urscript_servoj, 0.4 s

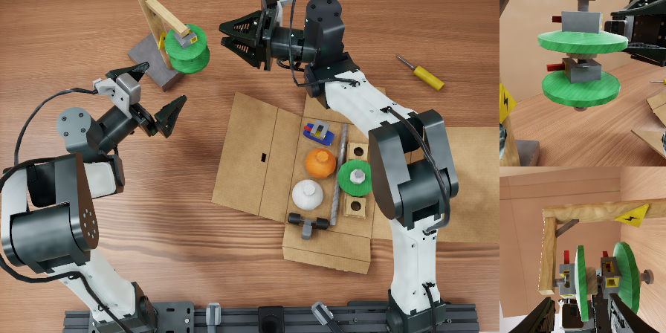R joints 20 130 92 33 -58 88, 503 73 220, 22 98 -1, -4 0 -100, 38. L joints 12 111 39 74 58 -3, 433 201 171, 71 -70 0, -70 -71 1, 94. Camera 20 2 890, 32 4 -95, -1 -100 -5
servoj([0.3446, 2.2653, 1.6136, 0.5721, -1.0208, 1.5372]) # right
rq_move(154) # right
servoj([0.2078, 1.9424, 0.6798, 1.2896, 1.0047, -0.0550]) # left
rq_move(1) # left

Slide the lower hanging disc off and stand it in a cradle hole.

servoj([0.3644, 2.2825, 1.6436, 0.5722, -1.0134, 1.5210]) # right
servoj([0.1763, 1.9708, 0.7457, 1.2520, 0.9911, -0.0551]) # left
rq_move(0) # left
